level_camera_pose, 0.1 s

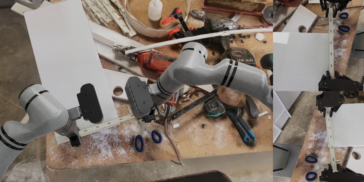R 11 862 216, -33 94 -12, -33 0 94, 22. L -177 848 149, 2 100 0, 32 0 -95, 22. Camera 942, 0 95 32, 100 0 0
R503716304467594488467500594022 L456712287502600500532500405022

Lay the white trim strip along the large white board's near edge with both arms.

R503713304467594488467500594024 L456709288502600501532500405024
